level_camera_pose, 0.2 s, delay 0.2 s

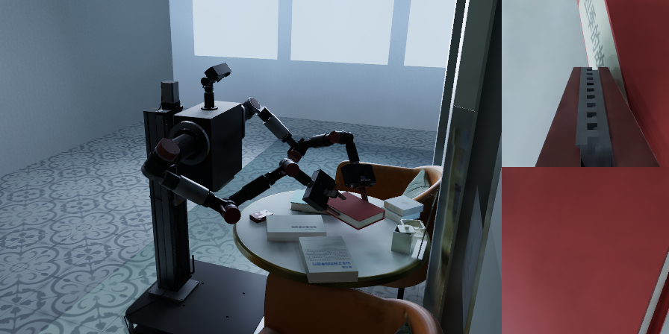R 361 794 1717, 77 63 9, -40 59 -70, 70. L 485 806 1795, 18 75 -63, -88 -16 -44, 0. Base. Head 0 51. Camera 909, 0 34 94, 100 0 0
R590699679577563509460559430070 L621702699518575437412484456000 B500500500 E500500

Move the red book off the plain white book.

R598700675573563527476560423070 L625703701531575442423484438000
